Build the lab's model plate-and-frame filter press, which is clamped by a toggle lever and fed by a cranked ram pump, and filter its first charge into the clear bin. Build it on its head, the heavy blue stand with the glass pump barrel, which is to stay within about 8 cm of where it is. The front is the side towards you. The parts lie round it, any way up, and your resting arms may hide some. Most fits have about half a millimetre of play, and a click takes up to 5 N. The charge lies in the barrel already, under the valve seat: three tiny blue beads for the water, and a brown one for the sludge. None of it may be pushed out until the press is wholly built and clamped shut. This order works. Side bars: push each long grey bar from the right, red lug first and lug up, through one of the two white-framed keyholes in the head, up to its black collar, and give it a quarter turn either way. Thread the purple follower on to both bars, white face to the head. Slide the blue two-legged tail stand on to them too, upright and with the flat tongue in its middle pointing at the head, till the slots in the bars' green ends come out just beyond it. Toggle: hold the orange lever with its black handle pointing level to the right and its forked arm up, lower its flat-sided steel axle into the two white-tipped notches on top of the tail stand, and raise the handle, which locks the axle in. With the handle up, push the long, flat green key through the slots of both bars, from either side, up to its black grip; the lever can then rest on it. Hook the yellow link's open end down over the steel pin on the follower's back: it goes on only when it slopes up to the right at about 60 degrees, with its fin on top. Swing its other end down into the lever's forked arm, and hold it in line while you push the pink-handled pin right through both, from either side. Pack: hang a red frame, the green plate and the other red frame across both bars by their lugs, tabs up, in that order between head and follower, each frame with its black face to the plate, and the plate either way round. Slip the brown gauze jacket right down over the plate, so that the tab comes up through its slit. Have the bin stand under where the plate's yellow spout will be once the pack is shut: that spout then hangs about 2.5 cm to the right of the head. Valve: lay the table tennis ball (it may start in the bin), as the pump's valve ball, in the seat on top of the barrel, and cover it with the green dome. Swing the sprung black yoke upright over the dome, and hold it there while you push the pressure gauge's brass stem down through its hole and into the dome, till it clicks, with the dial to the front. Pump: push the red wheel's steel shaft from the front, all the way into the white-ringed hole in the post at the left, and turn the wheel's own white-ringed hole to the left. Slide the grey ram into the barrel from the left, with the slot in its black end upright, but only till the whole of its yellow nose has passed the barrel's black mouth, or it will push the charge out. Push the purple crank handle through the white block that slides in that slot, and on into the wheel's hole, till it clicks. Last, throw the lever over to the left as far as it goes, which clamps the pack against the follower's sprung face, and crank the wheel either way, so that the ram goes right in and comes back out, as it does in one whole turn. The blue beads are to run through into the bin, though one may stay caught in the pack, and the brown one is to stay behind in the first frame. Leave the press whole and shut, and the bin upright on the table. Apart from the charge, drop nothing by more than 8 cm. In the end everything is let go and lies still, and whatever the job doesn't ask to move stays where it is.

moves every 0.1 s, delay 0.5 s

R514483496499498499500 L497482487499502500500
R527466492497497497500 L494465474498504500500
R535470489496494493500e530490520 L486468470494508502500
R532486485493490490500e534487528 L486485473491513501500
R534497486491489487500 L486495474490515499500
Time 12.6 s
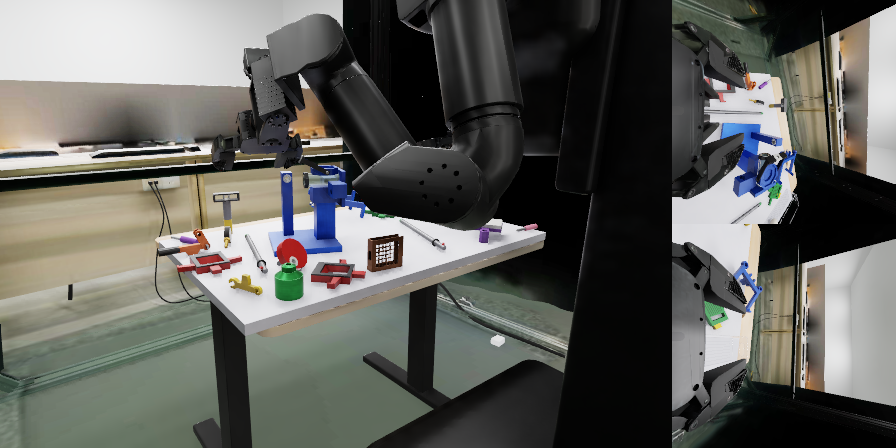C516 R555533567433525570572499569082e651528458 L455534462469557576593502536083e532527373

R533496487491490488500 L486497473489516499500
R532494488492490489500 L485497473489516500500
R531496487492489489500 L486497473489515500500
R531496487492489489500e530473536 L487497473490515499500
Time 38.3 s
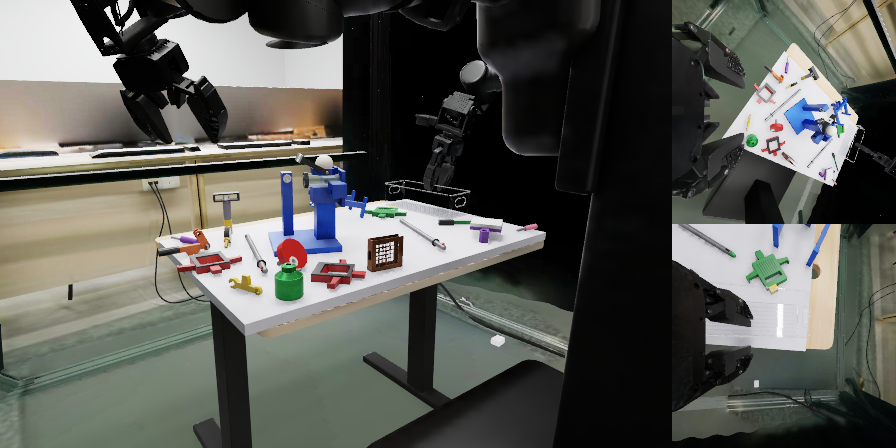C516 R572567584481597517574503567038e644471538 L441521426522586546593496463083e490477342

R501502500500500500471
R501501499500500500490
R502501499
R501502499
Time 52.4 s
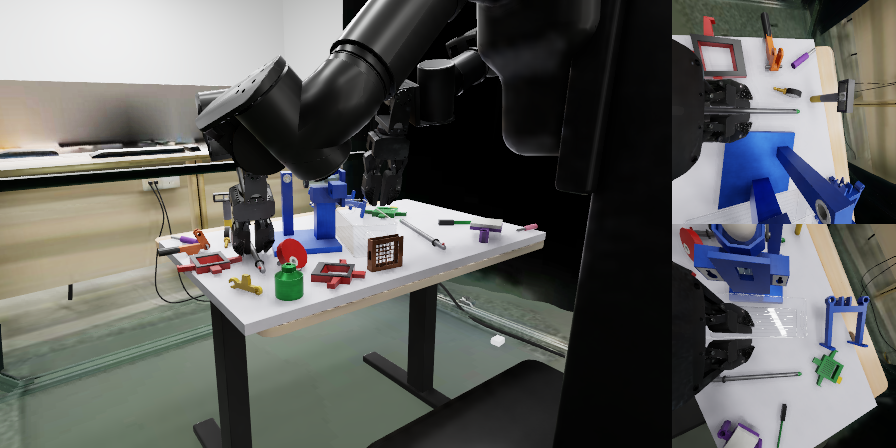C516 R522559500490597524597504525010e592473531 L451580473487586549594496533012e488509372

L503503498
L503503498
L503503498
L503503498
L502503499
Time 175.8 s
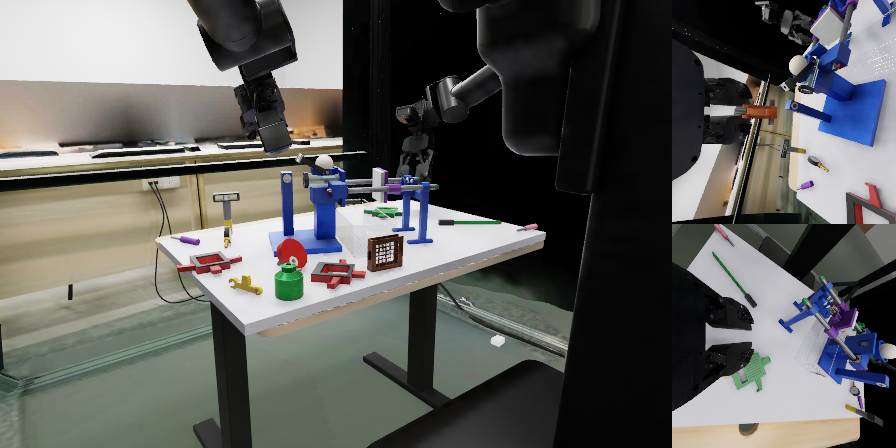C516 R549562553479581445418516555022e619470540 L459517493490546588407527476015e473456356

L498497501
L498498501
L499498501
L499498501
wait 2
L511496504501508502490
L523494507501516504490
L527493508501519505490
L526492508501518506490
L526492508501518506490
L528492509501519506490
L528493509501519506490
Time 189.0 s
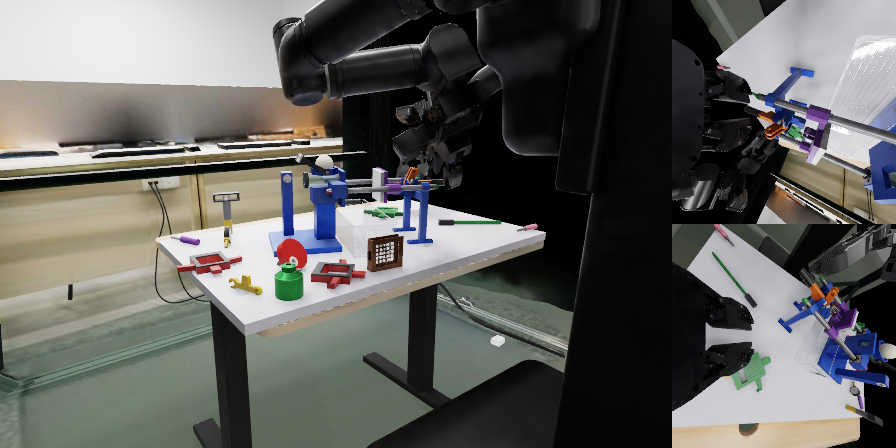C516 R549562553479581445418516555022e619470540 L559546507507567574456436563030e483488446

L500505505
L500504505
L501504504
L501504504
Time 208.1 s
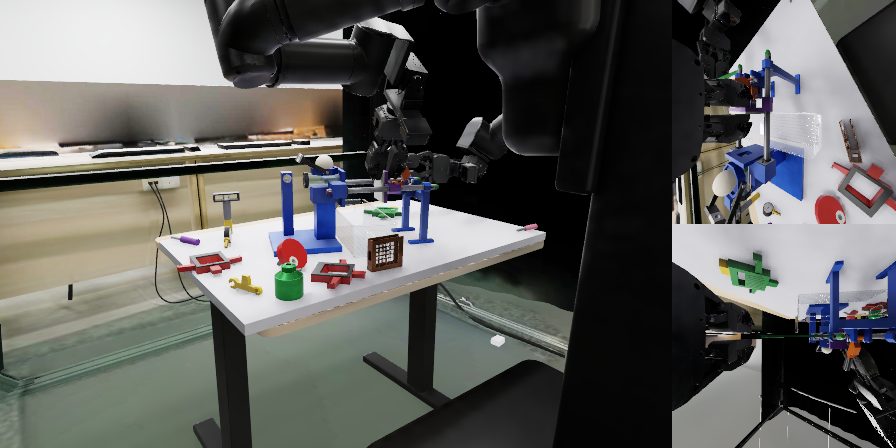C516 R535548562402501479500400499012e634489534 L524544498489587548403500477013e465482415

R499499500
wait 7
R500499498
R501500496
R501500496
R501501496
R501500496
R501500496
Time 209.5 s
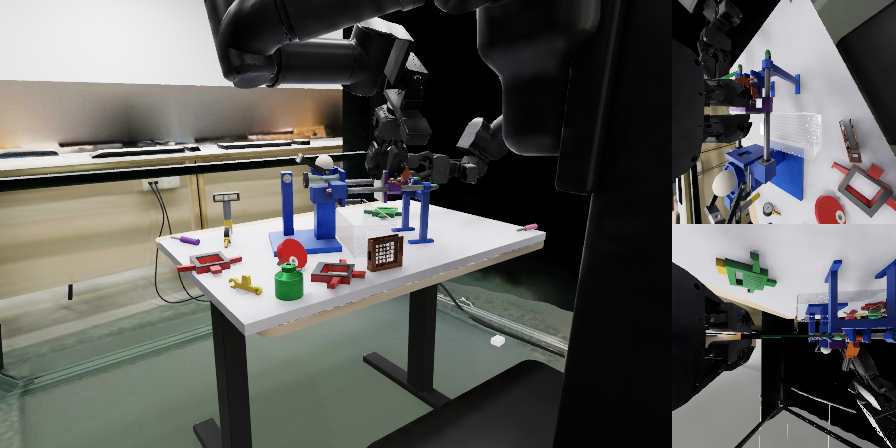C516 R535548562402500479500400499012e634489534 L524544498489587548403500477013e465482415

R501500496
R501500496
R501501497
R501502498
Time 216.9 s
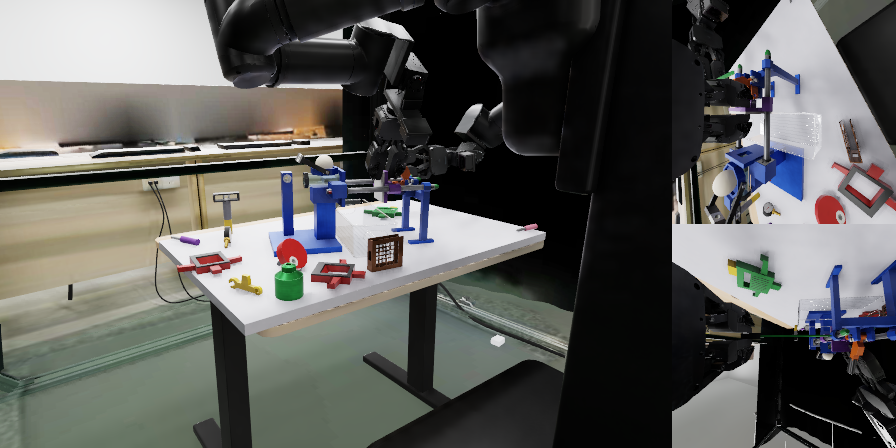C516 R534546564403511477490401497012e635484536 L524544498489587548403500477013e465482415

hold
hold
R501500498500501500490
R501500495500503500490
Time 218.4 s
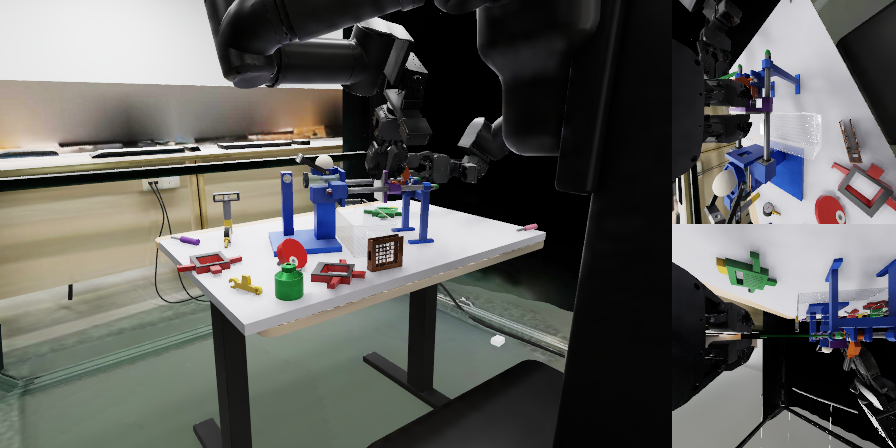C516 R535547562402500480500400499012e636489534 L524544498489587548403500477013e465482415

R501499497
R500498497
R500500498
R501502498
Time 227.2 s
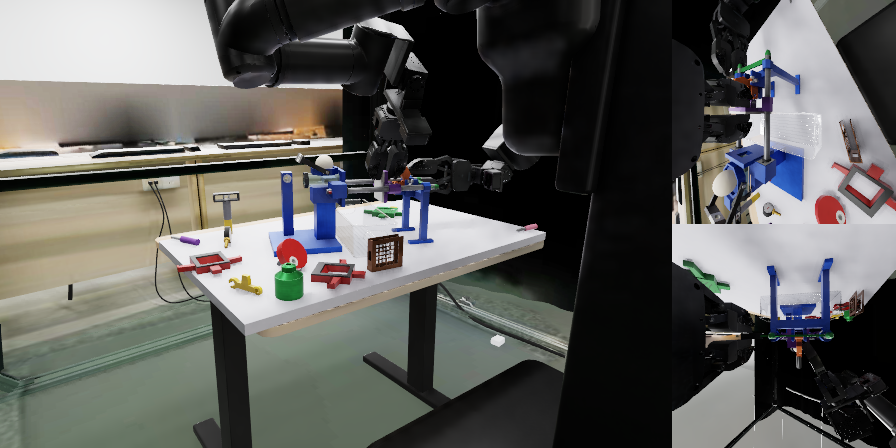C516 R542548533402500478500400500012e658485529 L524544498489587548403500477013e465482415

R501501494
R501501494
R501501495
R501501496
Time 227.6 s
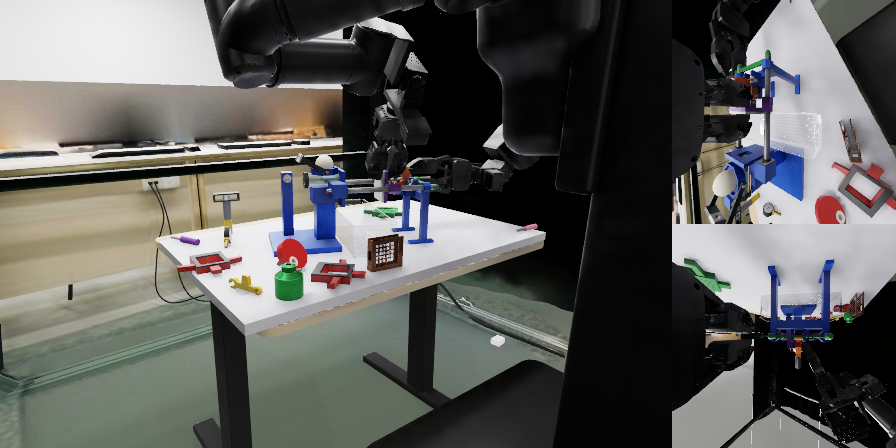C516 R542547533402500479500400498012e659485529 L524544498489587548403500478013e465482415

hold
hold
R502501497
R503501494
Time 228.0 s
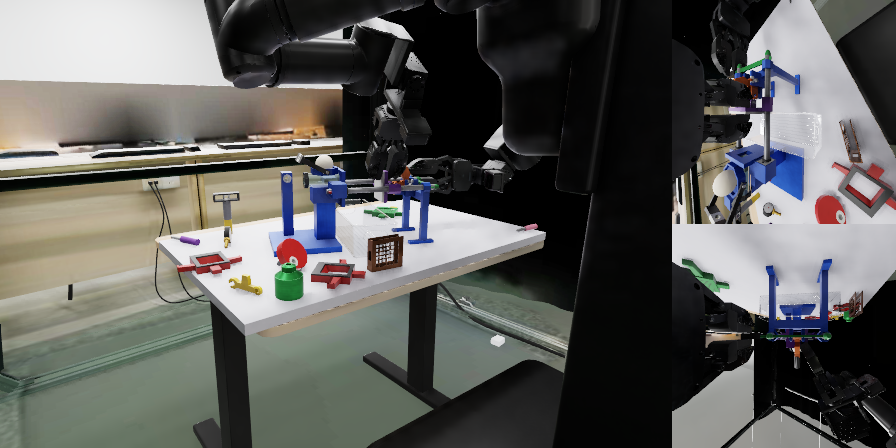C516 R542547532402500479500400499012e659485529 L524544498489587548403500478013e465482415

R503501493
R502501492
R502501495
R501501498
hold
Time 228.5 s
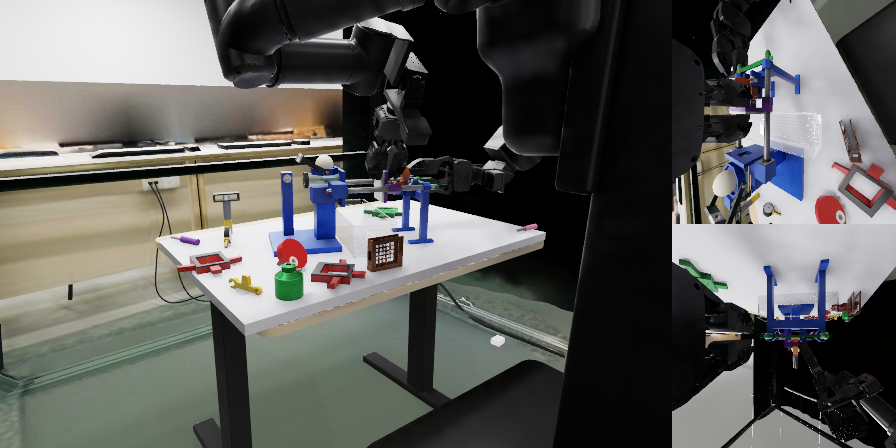C516 R542548531402500479500400499012e659485528 L524544498489587548403500478013e465482415

hold
R501501499500500499514 L499500500500499501515
R501501499500500499510 L499500500500499501515
R501501500500500500508 L499501500500500500512
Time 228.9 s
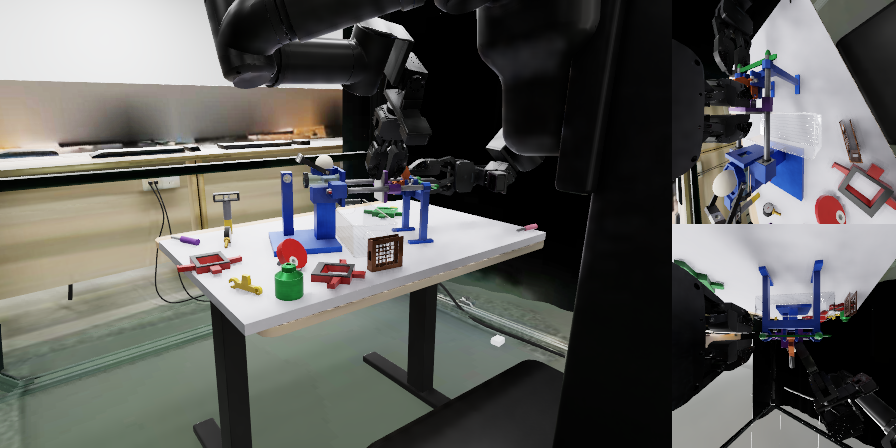C516 R543548529402500479500400499012e660485528 L524544498489587548403500478013e465482415

R500501501 L501500499500500500505
L500500499
R500502501
R501502501
R501502501
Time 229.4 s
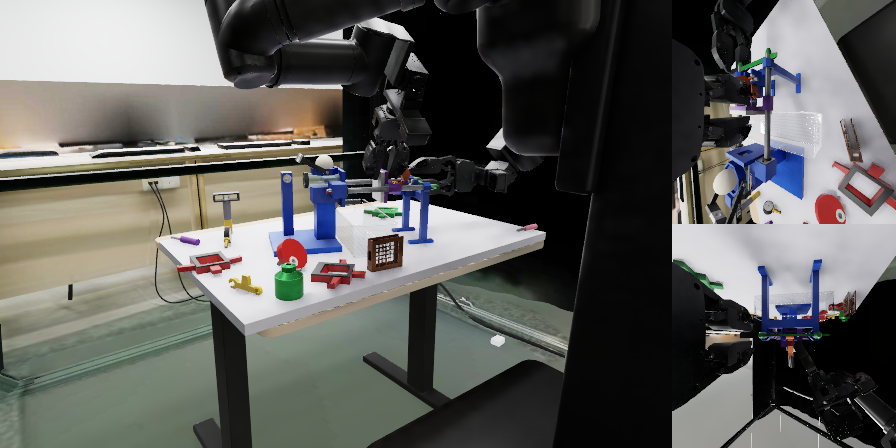C516 R543547528402500478500400499019e660484528 L523544498488587548403500477023e465482415

R511502503 L503490494
R522502506 L504481489
R529502508 L504474488
R529502508 L502472489
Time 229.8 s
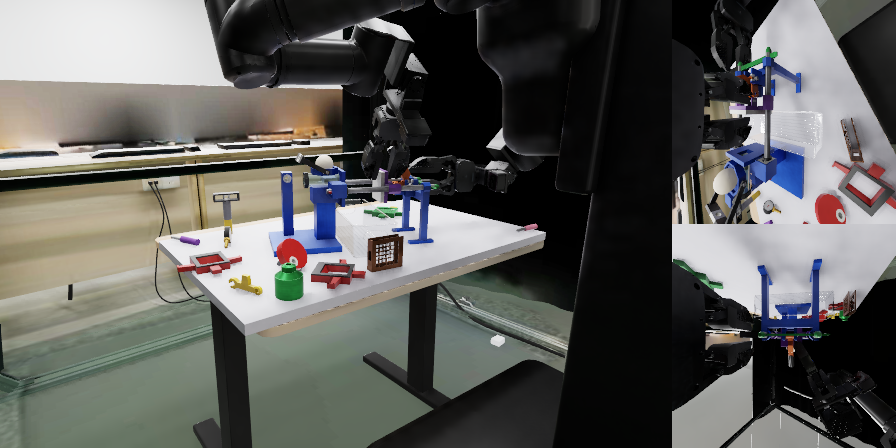C516 R543547528402500478501400499020e661484528 L523544498488587548403499476026e465482415

R530505504495504494508 L504479497507501496500
R531509500490507489508 L505485506514502493500
R532509495487508488506 L504491506516502492500
R531509494487508488500 L506492504515502492500
R532509494488508488500 L505492504515501492500
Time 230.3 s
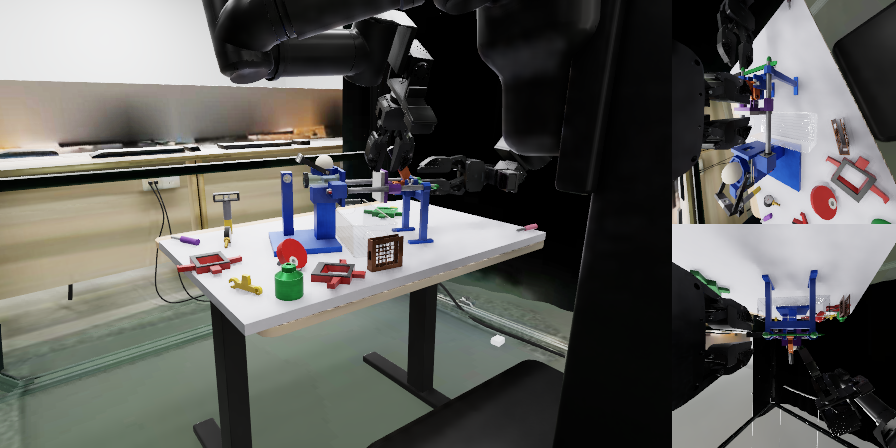C516 R551547530402499478501400499020e665482526 L525538493488587547403499477026e464480412

R532508494488507488500 L506492505515502492500
R532508494488507488500 L506494504514502492500
R532508496488508488500 L506495503514502492500
R532509495488508488500 L504498500508501495500
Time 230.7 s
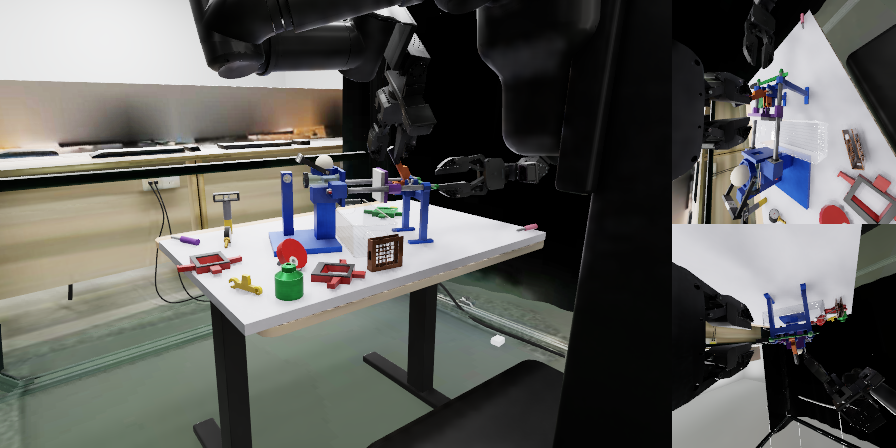C516 R564550531401511487487402513027e673475522 L527532496497577563403512481026e462479402

R532509494488508488500 L501502497
R532509494488508488500
R532508495487508488500
R532508495487508488500
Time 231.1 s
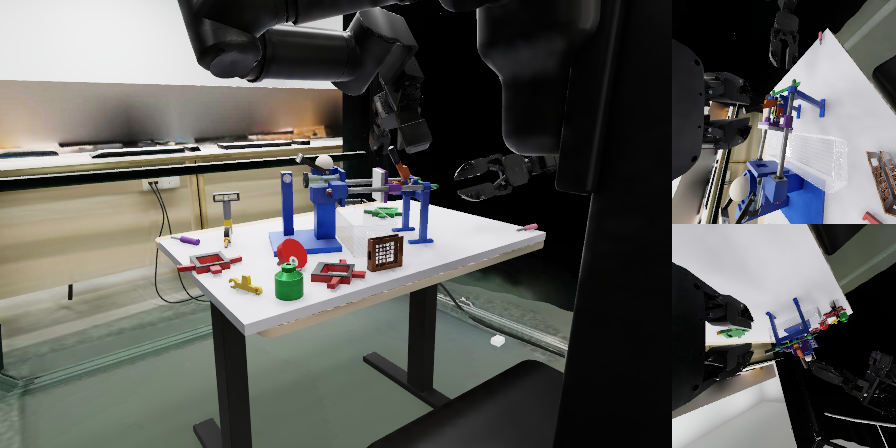C516 R577553529404527495473409532027e682467517 L529527499507561579404527489026e463480389

R532508495488507488500
R532508495488507488500
R532508496488508488500
R532508496488508488500e509487481
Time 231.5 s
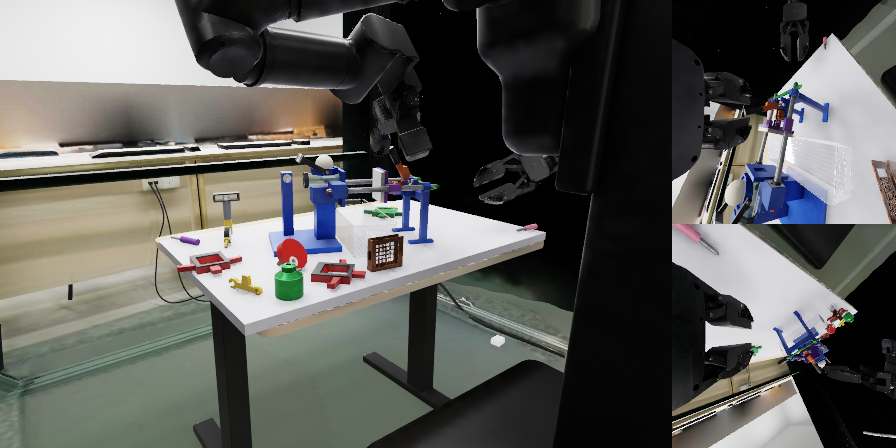C516 R590557528410543500464422551027e688460510 L530527499509557582405530490026e464480385

R532508496489508488500e508488481
R531507497489508488500
R531507497488508488500
R529507497489507489500
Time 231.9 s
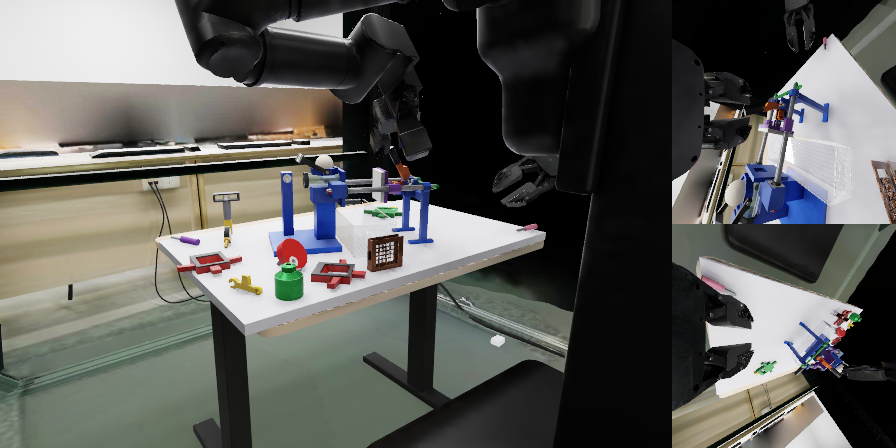C516 R603560526418558501458440568027e692453504 L530527498509557582405530490026e464480385

R525506498492506491500
R520504498493505492500
R511502499496503495500
R508502500497502497500
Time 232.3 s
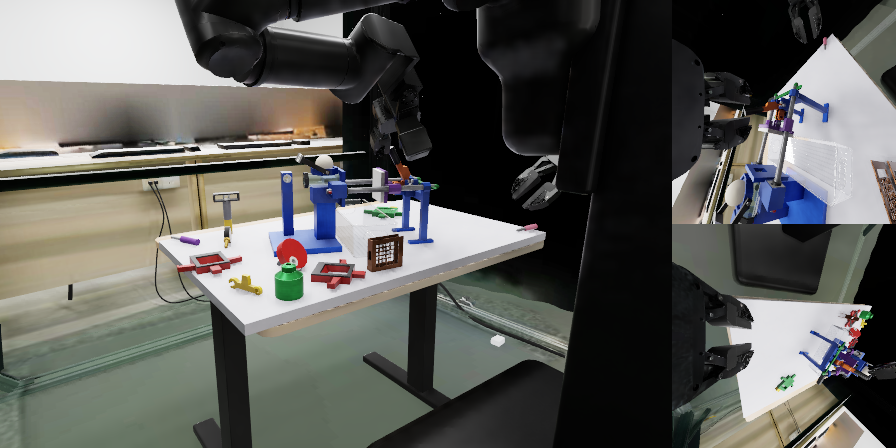C516 R616564524430571499458460582027e695448498 L530527498509557582405530490026e464480385

R510502499496502496500
R512503500497502496500
R510502501498502497500
R508502500497502497500
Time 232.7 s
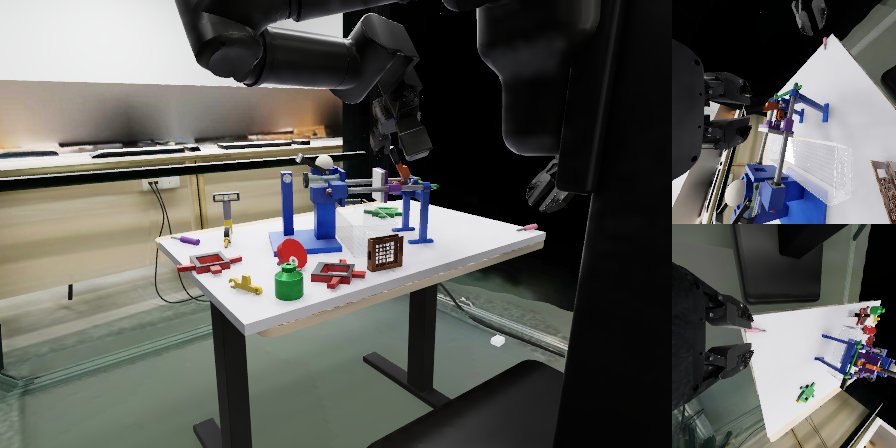C516 R625566524439579495461475589027e695444495 L530527498509557582405530490026e464480385

R508502501498502497500
R507501501498501497500
R507501500498501497500
R505501501
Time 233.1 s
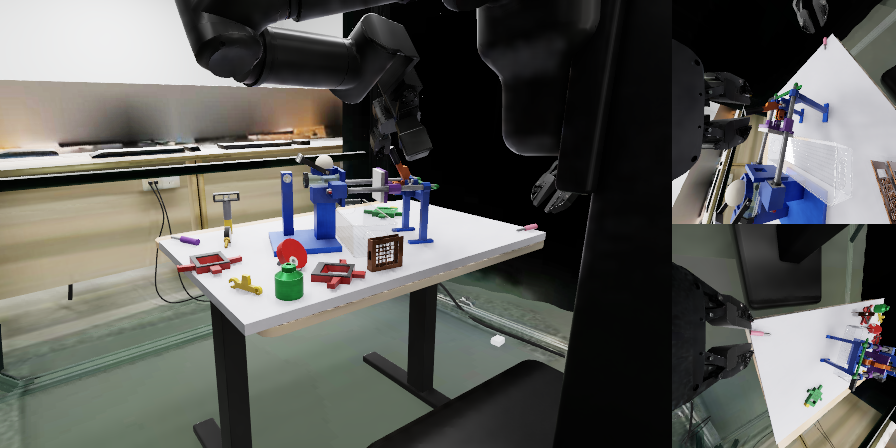C516 R628566523442581493463481591027e695443495 L530527498509557582405530490026e464480385

R503501500
hold
hold
hold
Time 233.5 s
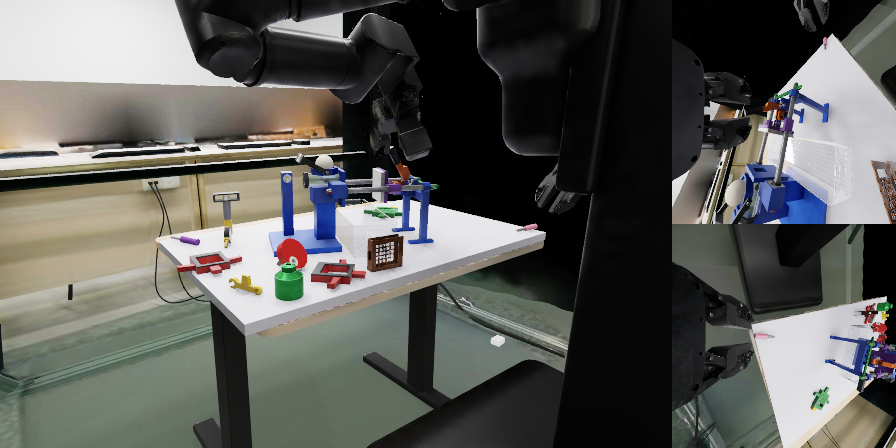C516 R631567523445583492464485592027e695442494 L530527498509557582405530490026e464480385

hold
L501505507
L502509513
L502511514
L501508510
L500507508
L500506507
L500506506
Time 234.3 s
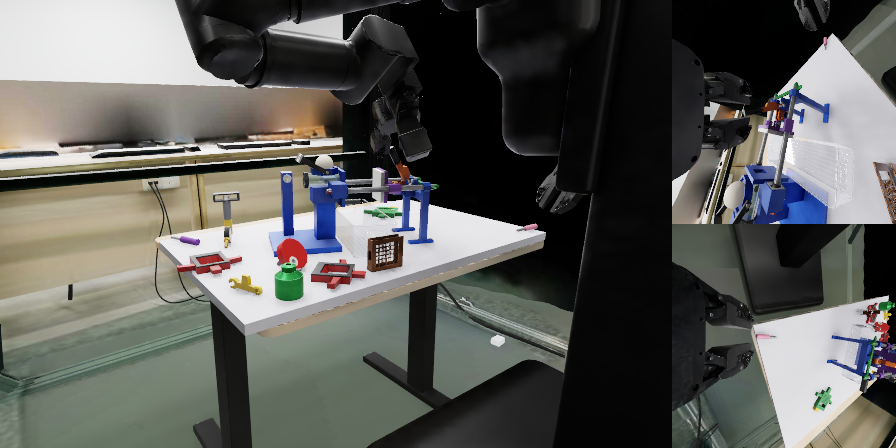C516 R632567523446584492464486592027e695442494 L530528500510557582405530490026e464481386

L501505505
L501505505
L501505505
L500505505
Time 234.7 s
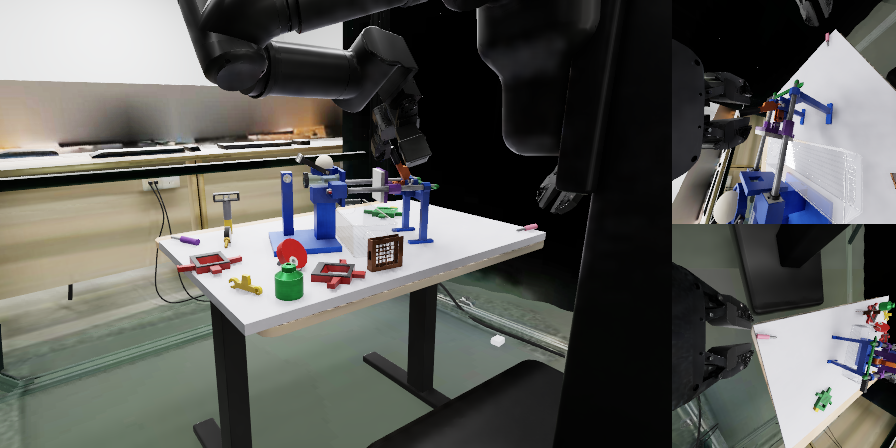C516 R632567523446584492464486592027e695442494 L531531504510557582405530490026e465484391

L500504504
L500502502
hold
hold
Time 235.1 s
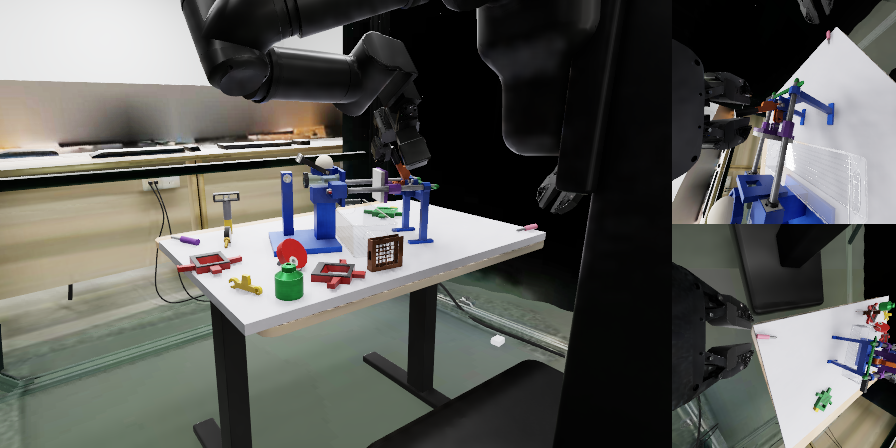C516 R632567523446584492464486592027e695442494 L531532506510557582405530490026e465485393

hold
L510497502500505507500
L521493505501509513500
L527491508503512516500
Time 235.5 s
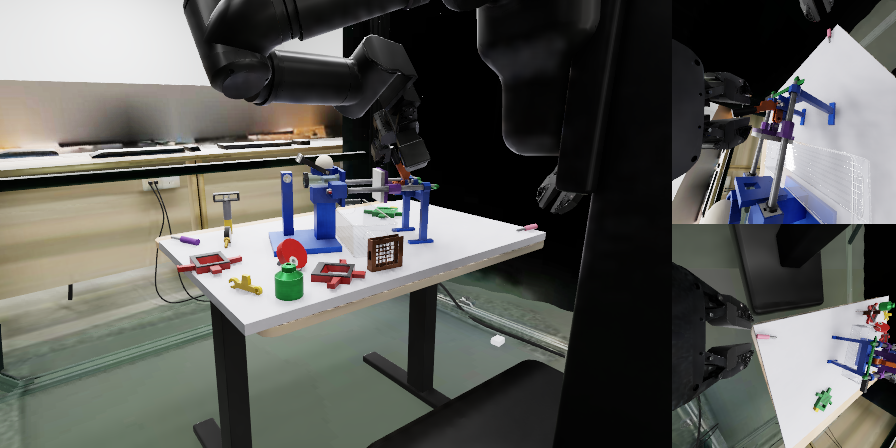C516 R632567523446584492464486592027e695442494 L531533507510557582405530490026e465486395

L528494508503512516500
L526499507502512516500
L525502507502512517500
L522506507503512517500
L521508506503511516500
L512506504501507510500
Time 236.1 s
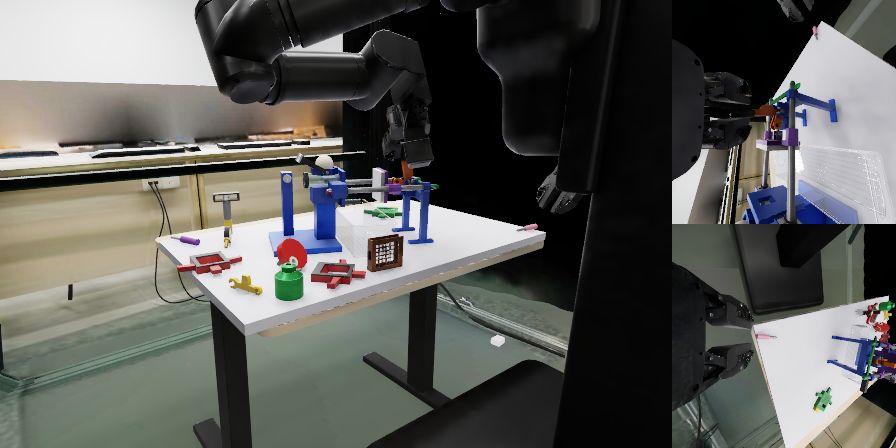C516 R632567523446584492464486592027e695442494 L539532509509558581401513502026e466487405

L510506503501506509500
L508507504502507510500e507503515
L510508503501507510500
L506505502501504506500
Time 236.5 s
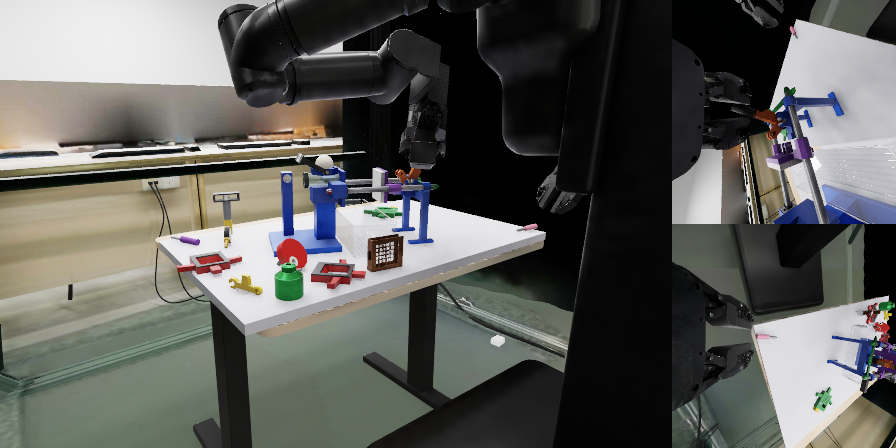C516 R632567523446584492464486592027e695442494 L548534511509558581402490519026e469488419

L505504501501503505500
L503505501501504506500
L503505502501504506500
L502504502501503505500
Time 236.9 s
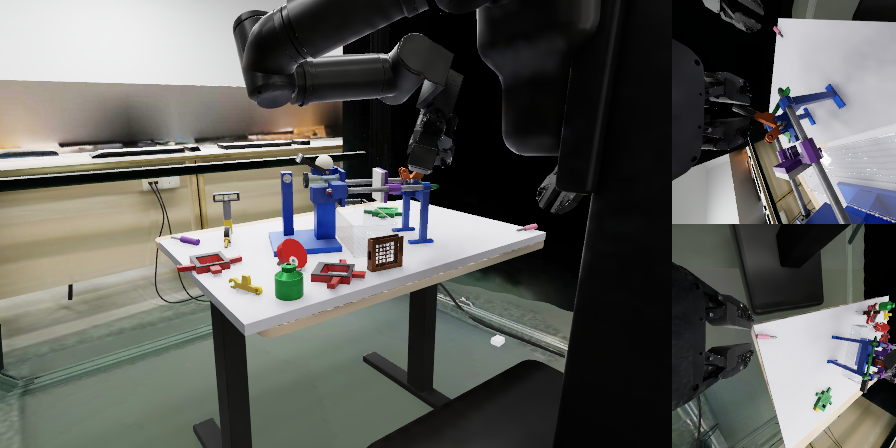C516 R632567523446584492464486592027e695442494 L553537513509558581407476528026e471489426

L503504502500503505500
L503504502501504505500
L502503502501503504500
L500502500
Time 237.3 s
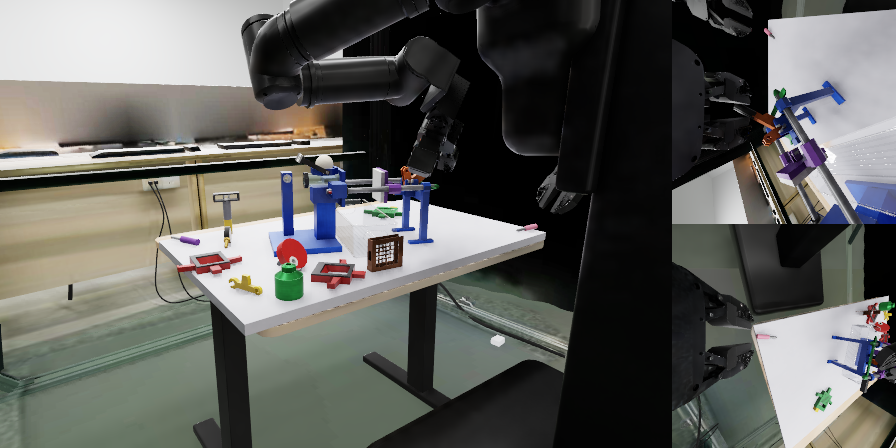C516 R632567523446584492464486592027e695442494 L555539513509557581411468533026e473489430

hold
hold
hold
R494509498499504500500
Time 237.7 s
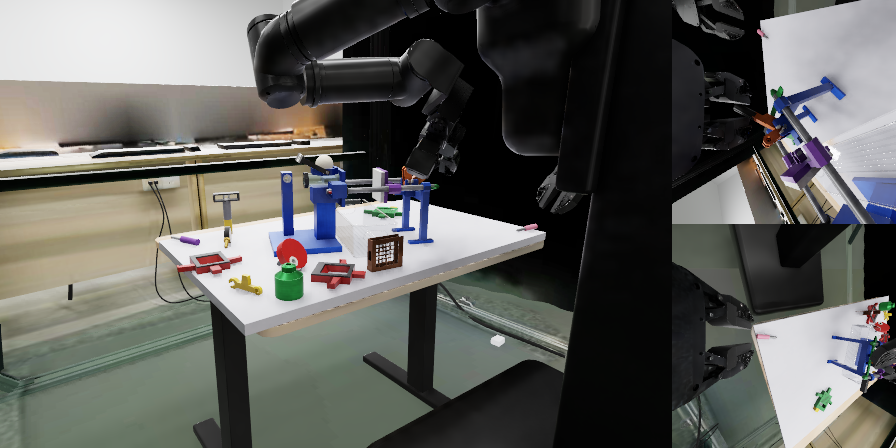C516 R632567523446584492464486592027e695442494 L556540514510557581414463536026e474489433

R489517497499508500500
R487518493499507500500
R490513493499505500500
R492510496
R492509497
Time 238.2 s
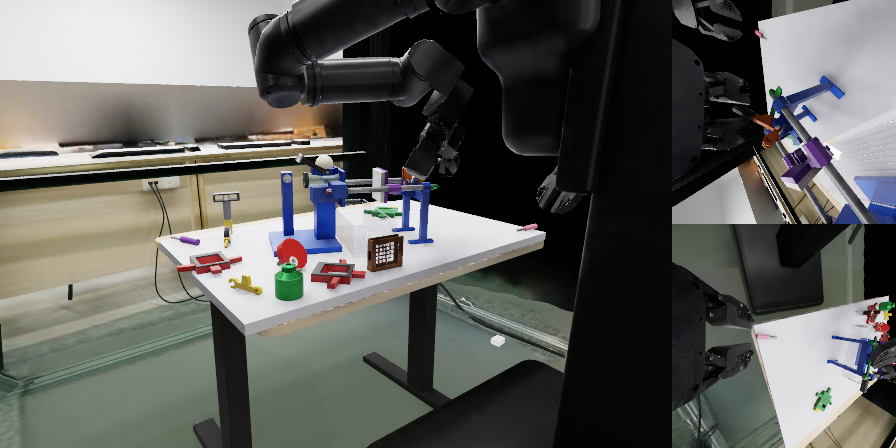C516 R632568523446584493465486593027e695443495 L556541514510557581415462537026e474489433

R493509498
R495508499
R496507500
R496506501
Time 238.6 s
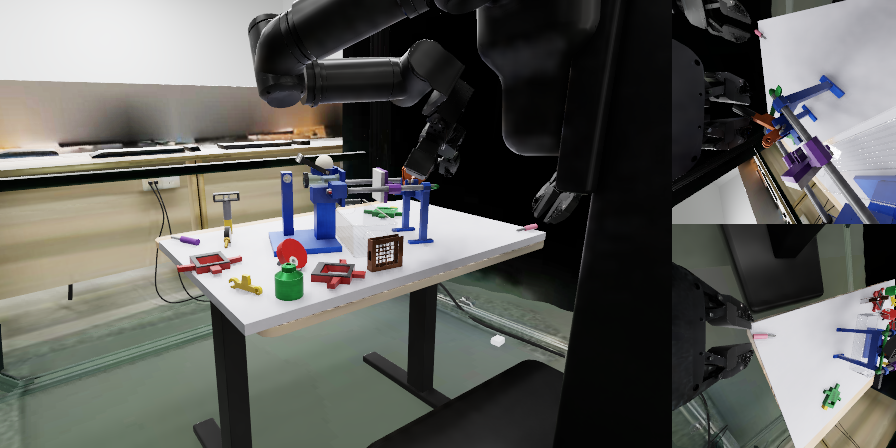C516 R628574522446584497473487595027e695446497 L556541514509557581415462537026e474489433

R497504501
R498504500
R498504500
R498503500500501500472
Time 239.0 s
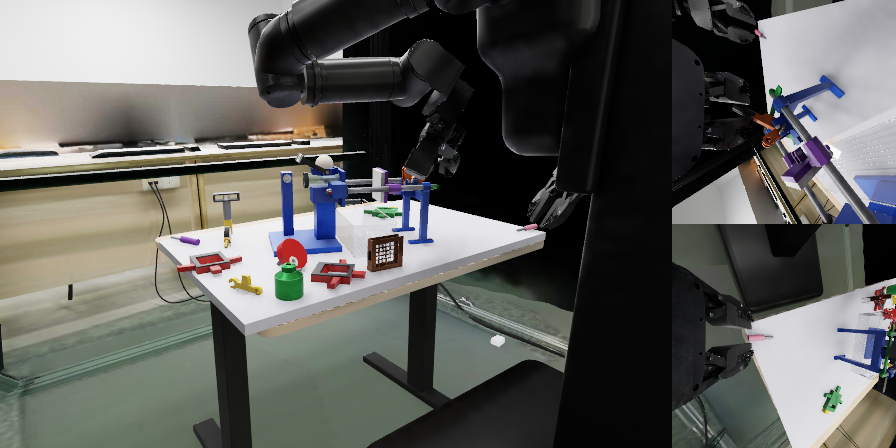C516 R625577521446584496474487596027e694449500 L556541514509557581415462537026e474489433

R499501501500501500472
R500501501501501500480
R500500500500500500489
R500500500500500500488
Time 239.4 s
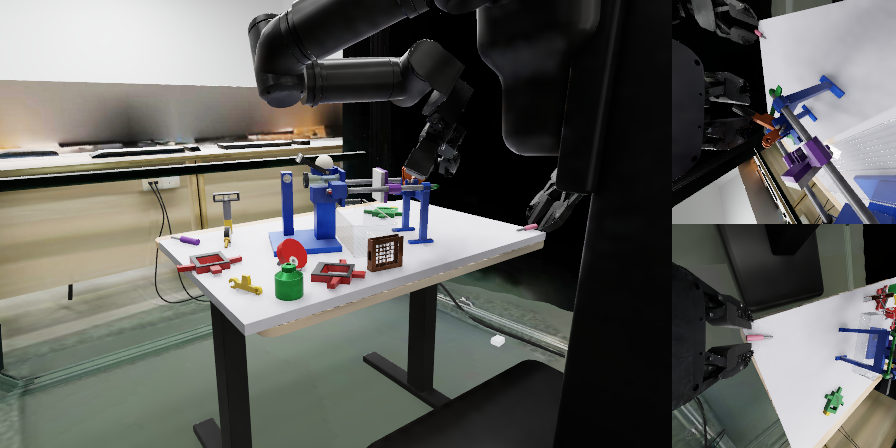C516 R624579521446584496474487596027e693450501 L556541514509557581415462537026e474489433

R498502501500500500488
R498502500
hold
hold
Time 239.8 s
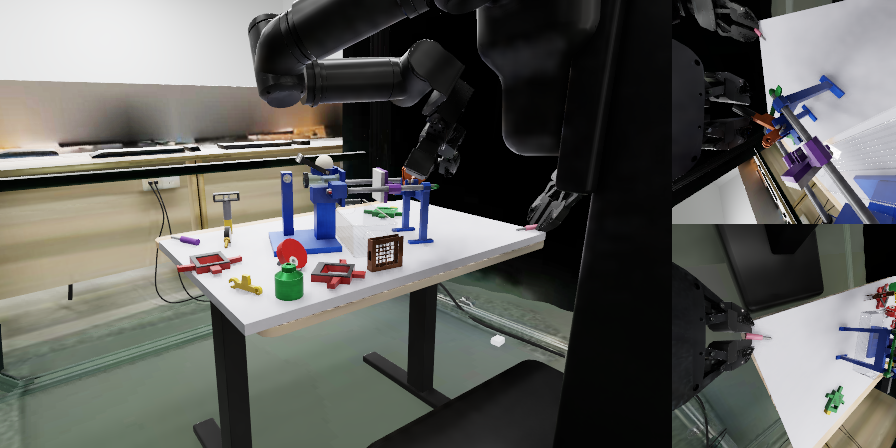C516 R625578521446584497475487596012e694450501 L556541514509557581415462537026e474489433

hold
hold
hold
hold
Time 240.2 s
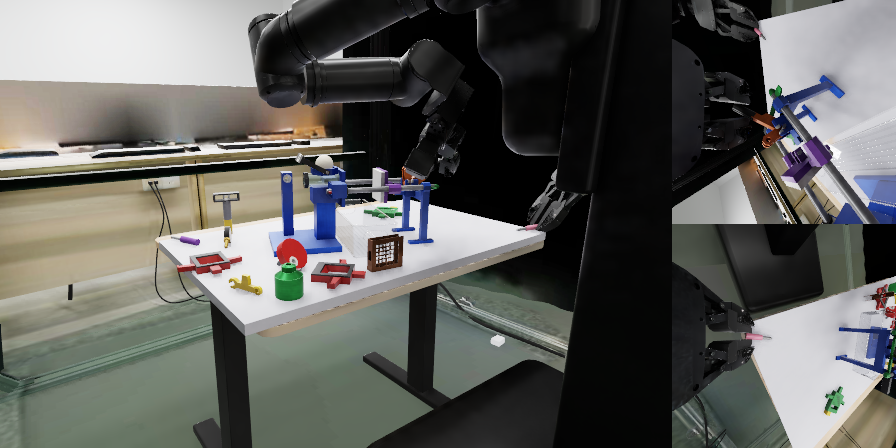C516 R625579521446584497474487596012e694450501 L556541514509557581415462537026e474489433

hold
hold
R500499501
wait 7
R492488502500497500490 L499494491
R484476503500495500490 L498487482
R470479508501492500490 L499486481
R462489509500489500490 L498487485
R458493509500488501490 L498488487
R472495507500492501490 L499491492
R474496507500492500490 L487489497500496499500
R469496508500490499490 L473486500499492498500
R460494511500489500490 L466482502500490497500
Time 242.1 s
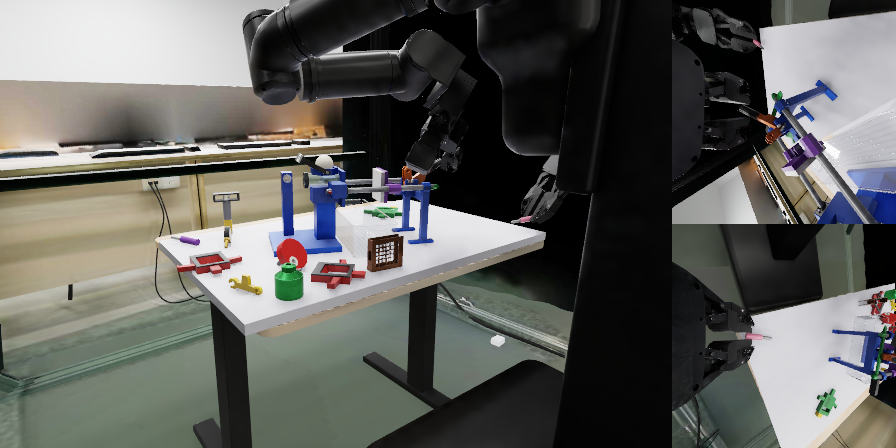C516 R619573522448585491466489594012e694449500 L556537507509558581415462537026e473487431

R474496509500493500490 L478486502500494497500
R475496509501493500490 L478489499500493497500
R471497509500490499490 L472489497499491496500
R460494510500488500490 L465487496499489496500
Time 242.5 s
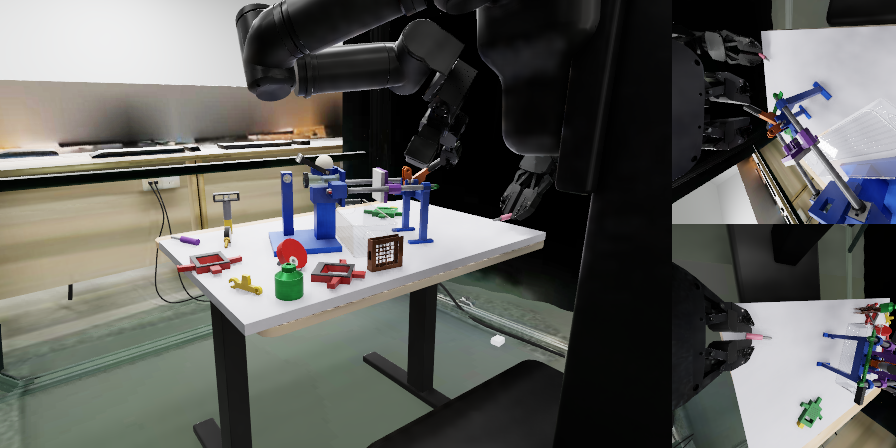C516 R607572524451585483454491588012e690454507 L552534504507559581414463534026e470486428

R474496510501493501490 L477490498500493498500
R475496509500493501490 L478493495500493498500
R471497509499491499490 L473494491499490496500
R461495511500489500490 L467493489499488496500
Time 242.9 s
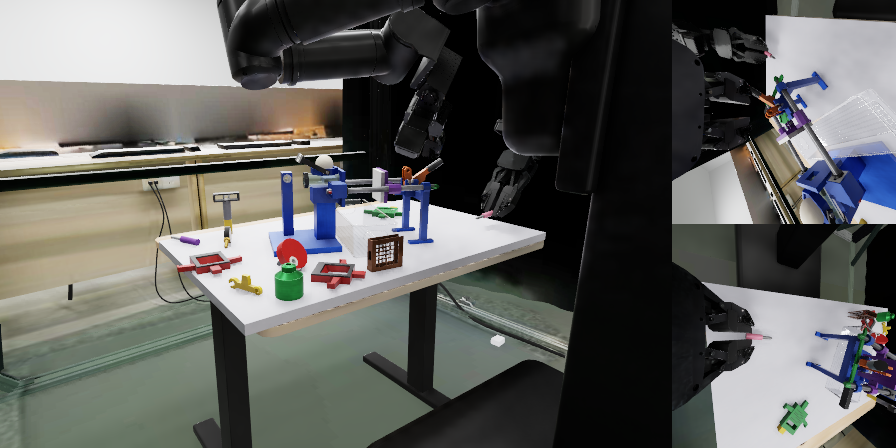C516 R595571527454586476443492582012e685461514 L542529503501560580409467525026e466481420

R475496510501493500490 L479495493500492497500e497500477
R476497509501493500490 L480498490500493497500e499501476
R470497509500490499490 L476501485499491496500
R460494510500488500490e459508523 L470501483498488496500
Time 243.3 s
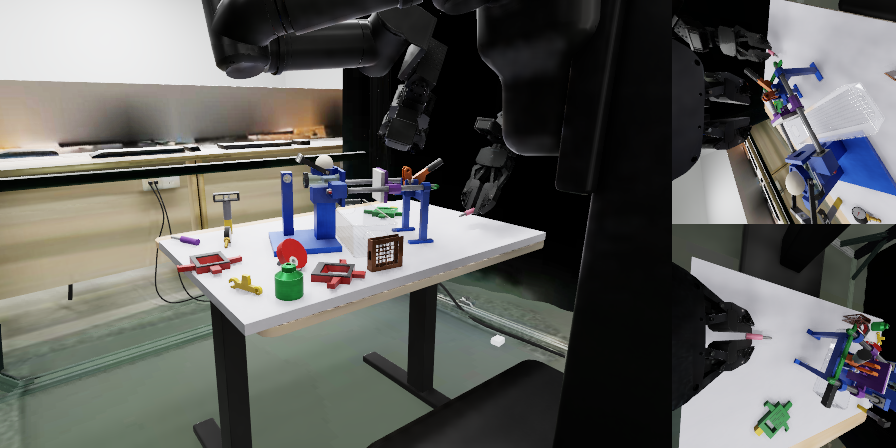C516 R584570529458586470433493574012e678467521 L531526501493561579405471514026e463478411

R474495510500493500490e472501515 L482501489499492497500
R478497510500493499490 L483502487499492497500
R473499509500491499490 L479505482499490496500
R462497509500489500490 L474507478498489496500
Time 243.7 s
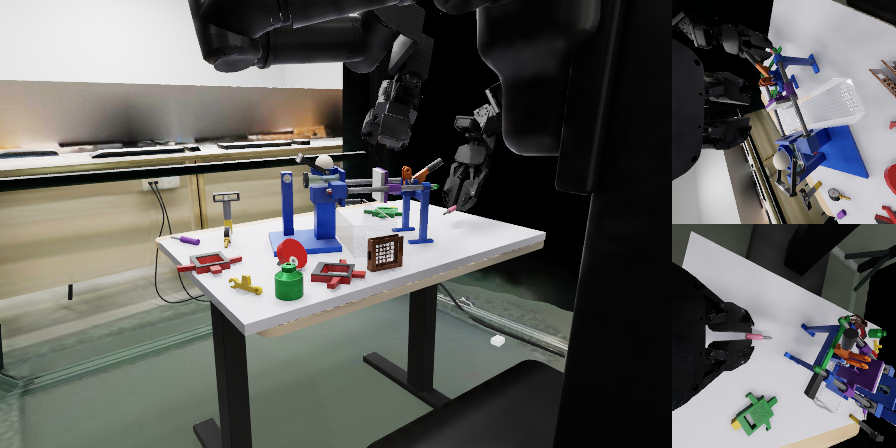C516 R573569532464586464424495565012e667472528 L521525497486562577403475502026e462477401

R476497508500493500490 L483505485499493497500
R476497510500493500490 L484506485499492497500
R471497510500490499490 L480507480499490496500
R461495510500489500490 L476510475498489496500
